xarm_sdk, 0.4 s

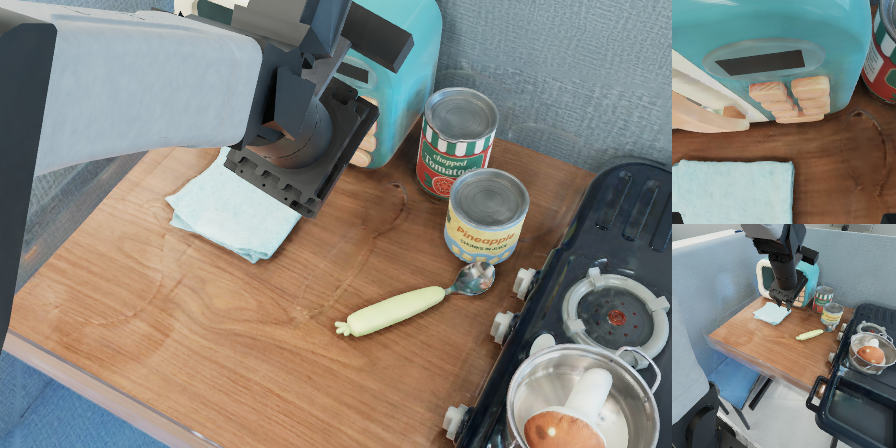R 400 59 56, 55 12 -83, -5 -98 -17, 33. Camera 44 -185 588, 52 29 -80, 49 -87 0
arm.set_servo_cartesian([399.9, 59.4, 56.1, -168.5, -32.3, -8.9])
arm.set_gripper_position(383)

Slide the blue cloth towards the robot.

arm.set_servo_cartesian([400.9, 59.3, 52.9, -168.4, -32.4, -8.7])
arm.set_gripper_position(382)
